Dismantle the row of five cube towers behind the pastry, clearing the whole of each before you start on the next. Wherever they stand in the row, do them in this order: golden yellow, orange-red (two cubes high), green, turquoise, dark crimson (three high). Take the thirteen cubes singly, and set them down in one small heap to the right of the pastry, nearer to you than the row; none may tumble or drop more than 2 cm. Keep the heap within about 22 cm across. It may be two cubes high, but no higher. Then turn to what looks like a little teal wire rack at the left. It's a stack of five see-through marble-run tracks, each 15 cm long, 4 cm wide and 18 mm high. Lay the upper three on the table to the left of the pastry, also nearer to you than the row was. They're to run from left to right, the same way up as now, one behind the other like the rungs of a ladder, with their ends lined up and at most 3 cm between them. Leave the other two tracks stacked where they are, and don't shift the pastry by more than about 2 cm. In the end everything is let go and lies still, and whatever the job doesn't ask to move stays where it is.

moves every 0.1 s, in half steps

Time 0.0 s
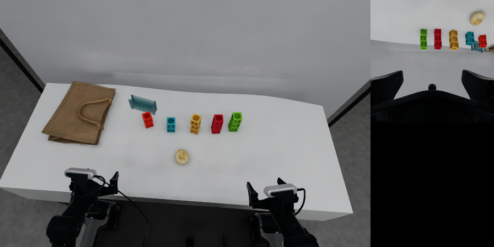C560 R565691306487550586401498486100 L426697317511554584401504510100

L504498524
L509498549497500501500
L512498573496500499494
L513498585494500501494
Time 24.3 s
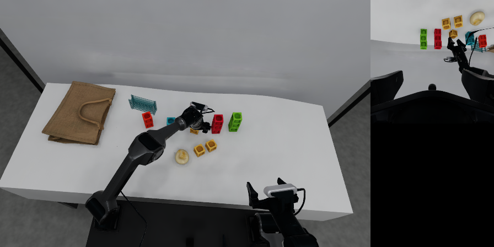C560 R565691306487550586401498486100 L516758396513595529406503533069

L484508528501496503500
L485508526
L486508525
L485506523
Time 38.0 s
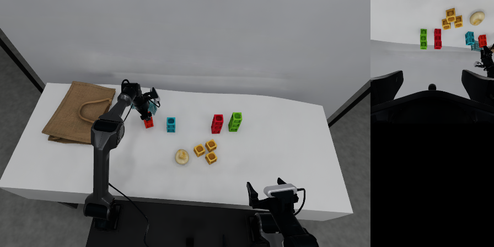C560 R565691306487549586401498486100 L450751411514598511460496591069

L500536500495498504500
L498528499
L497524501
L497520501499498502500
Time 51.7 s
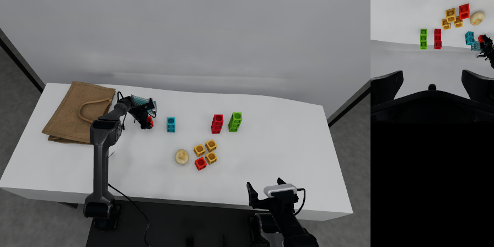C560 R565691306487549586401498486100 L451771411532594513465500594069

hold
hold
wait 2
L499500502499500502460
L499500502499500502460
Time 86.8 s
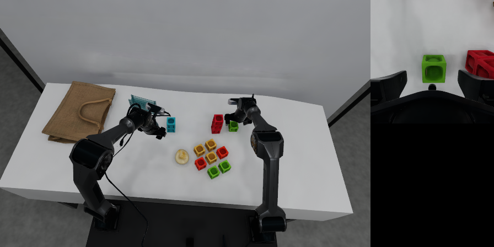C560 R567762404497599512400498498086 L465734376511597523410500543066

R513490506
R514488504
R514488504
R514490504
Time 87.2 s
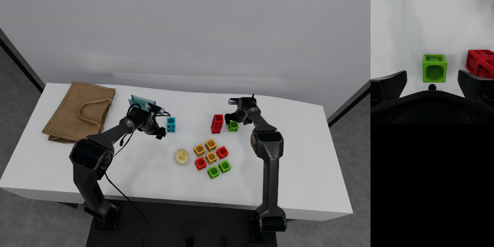C560 R568762405498599512400498498086 L465734376511597523410500543066

R511490505
R507492504
R503494502
R500496500
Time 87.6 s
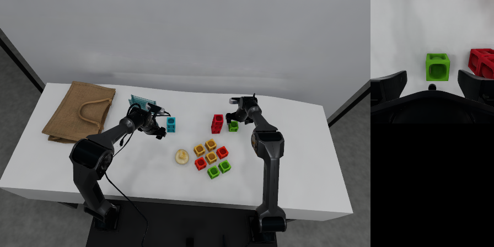C560 R569761405499599512400499498086 L465734376511597523410500543066

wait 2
R499514502498500499500
R500526500496500499500
R500536500
R498532496
R498530496494500501500
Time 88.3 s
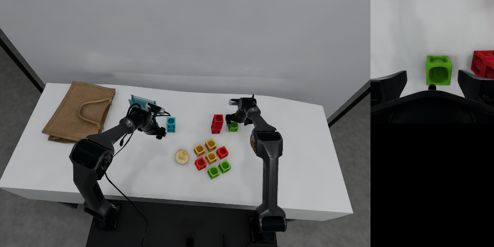C560 R569765405499599510400499498086 L465734376511597523410500543066

R498526499
R497526501
R498526499496502499500
R497526498
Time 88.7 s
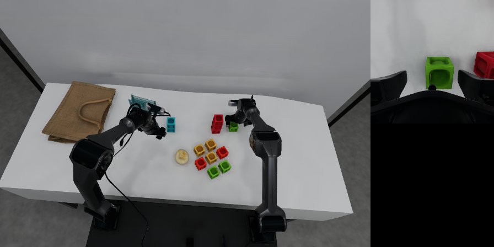C560 R569768405499600509400499498086 L465734376511597523410500543066

R497526498
R497520498
R497514498
R497510498
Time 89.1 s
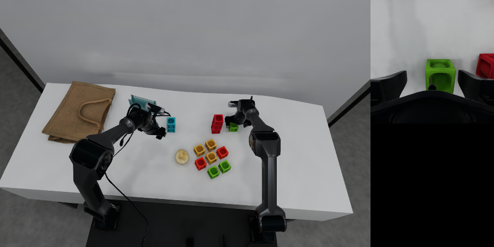C560 R570770405499600508400499498086 L465734376511597523410500543066

R496508499
R496508499
R496508499497500501483
R497508498497500501483
R497504498497500501460
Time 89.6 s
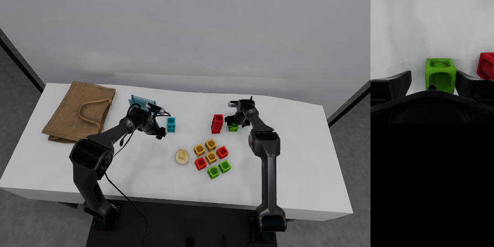C560 R570770405499600508400499499064 L465734376511597523410500543066

R497502498499500502460
R497500498499500502471
R498500499500500500485
R497500498500500500485
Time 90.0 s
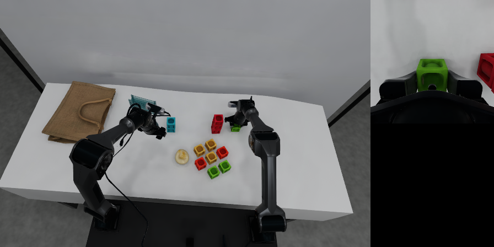C560 R570771405499600508400499499043 L465734376511597523410500543066

R496500499500500500485
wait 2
R499474497
R501450496
R499416480500492500490
R497392467502484501490
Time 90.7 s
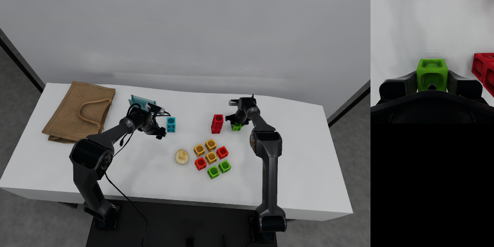C560 R570763403499600507400499498043 L465734376511597523410500543066

R494396451502478501490
R489410440500472500490
R477438433500470500490
R468456429500470500490
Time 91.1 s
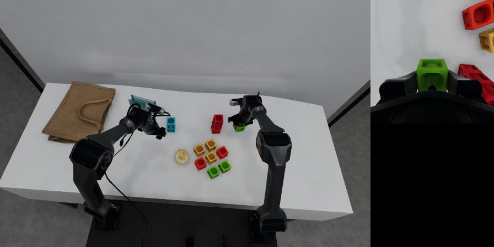C560 R568749393498600505401499484043 L465734376511597523410500543066

R456476428502470501490
R450486434504470501490
R450494438504472501490
R447500442506472502490
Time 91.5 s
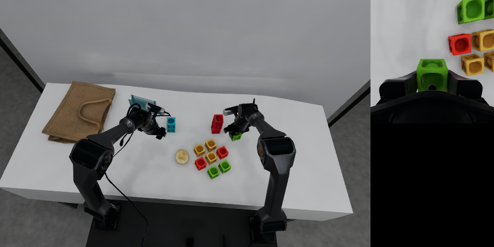C560 R560747380498600504405499469043 L465734376511597523410500543066

R447506442506474502490
R446512443506476502490
R464506464504484501490
R468514472504486501490
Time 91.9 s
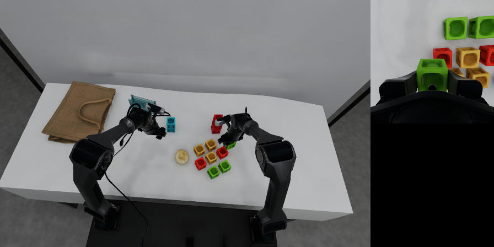C560 R553749370497600503409499458044 L465734376511597523410500543066

R473518475506490502490
R473522475506490502490
R481514485504492501490
R488516497503496502490
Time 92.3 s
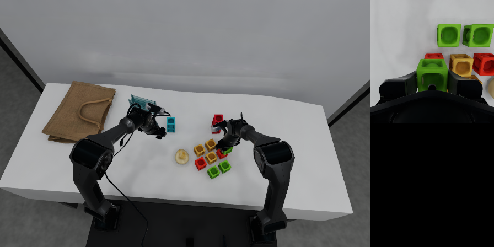C560 R549753365497600504411499454044 L465734376511597523410500543066

R493518503
R496522502
R497526501
R497524501
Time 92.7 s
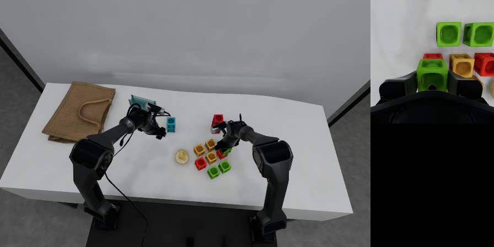C560 R549756365496600505411499455044 L465734376511597523410500543066

R497524501
R497522501
R497522501
R497514501
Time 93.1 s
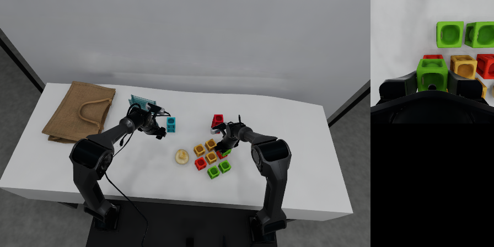C560 R549758365496600505411499455044 L465734376511597523410500543066

R497510501
R497506501
R498506499
R498506499
R500506500
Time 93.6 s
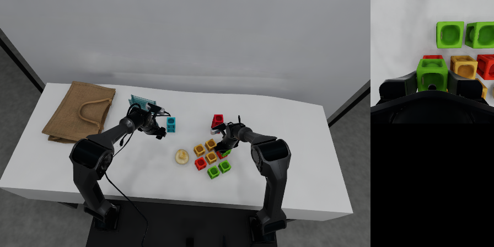C560 R549759365496600505411499455044 L465734376511597523410500543066

R499504502502498501514
R500504500502498501509
R500502500500498500505
hold
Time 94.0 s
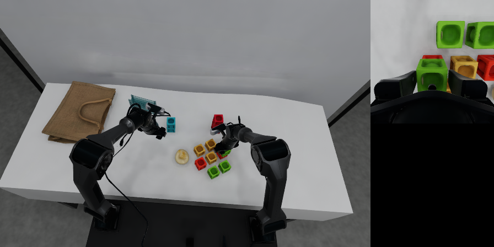C560 R548759365496600506411499454052 L465734376511597523410500543066

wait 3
R500474500
R500450500
R516428505503504499505
R530414512504508501505
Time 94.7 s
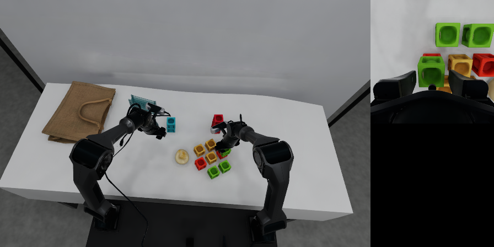C560 R549753365495600505411498454055 L465734376511597523410500543066

R531432511504510501500
R551444514503512499508
R564452516503514499508
R578458520504518501509
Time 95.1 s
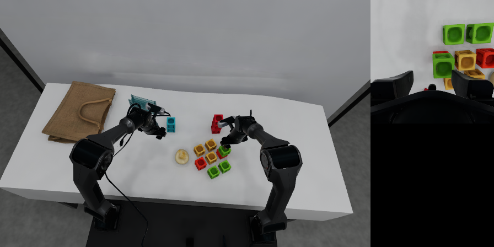C560 R556745367495600506408498460065 L465734376511597523410500543066

R584462521504520501506
R586470523506520502500
R587474524506522502500
R585480524507522500500
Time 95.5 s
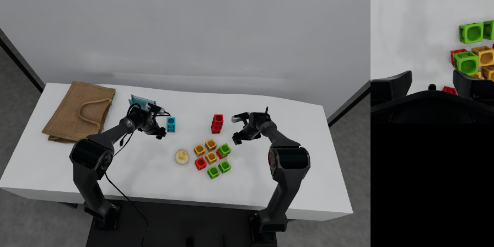C560 R570742370496600509404499471069 L465734376511597523410500543066

R585482524507524500500
R586488523506524502500
R588492522504524501500
R587498521504524501500 L512506518
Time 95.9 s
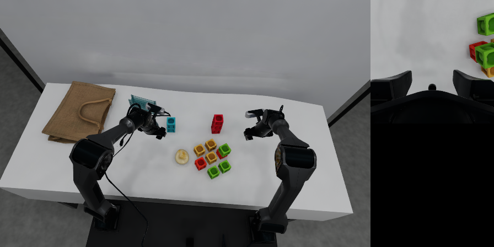C560 R584741374497599513401500484069 L465735376511597523410500543066

R585498520504524501500 L522512536
R587500521504524501500 L533518552497488501500
R588500519503524502500 L538520558496476499500
R588500519504522501500 L538520556493462500500
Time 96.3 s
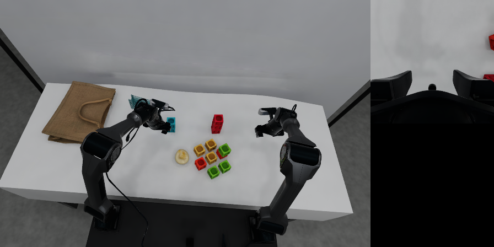C560 R598741377499599515400499497069 L470738384510597523406501535066

R586500518504522501500 L533520552493458500500
R586500518504520501500 L531520551493456500500
R585500520504518501500 L531520551491456499500
R559500512502512501500 L519512534493470500500
